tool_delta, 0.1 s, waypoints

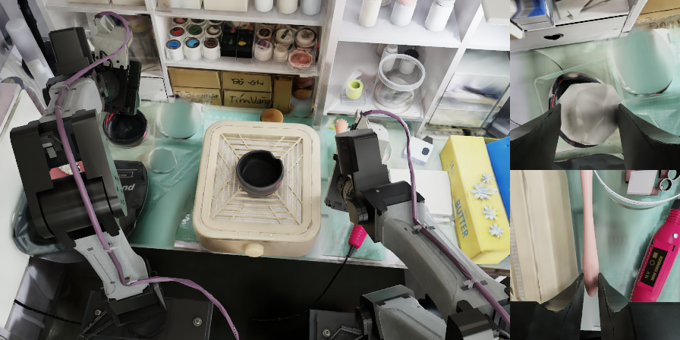R 158 781 434, -1 74 67, 97 16 -16, 13. L -267 741 632, 15 67 73, 97 3 -22, 53. Camera 863, 0 85 53, 100 0 0

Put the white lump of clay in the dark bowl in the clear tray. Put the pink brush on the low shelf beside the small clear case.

R528483507500509496487 L490503506496497499459
